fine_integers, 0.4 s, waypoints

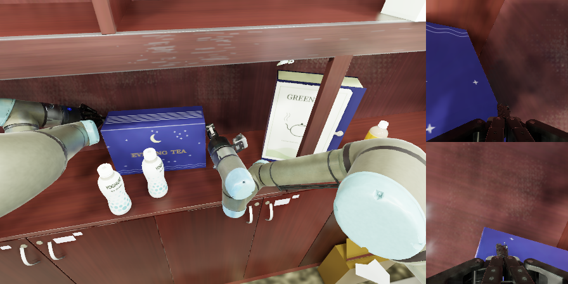R 710 132 199, 99 11 -5, -2 -29 -96, 0. L 831 512 201, 57 -63 -53, 82 41 40, 1. Camera 49 247 688, 75 -15 -64, -19 -98 1
71041,13241,19912,-15005,9929,-13079,0,83116,51246,20075,13148,16837,-2079,74

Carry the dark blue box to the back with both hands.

71013,13744,20058,-15020,9922,-13047,4,83066,50789,20397,13150,16803,-2081,0
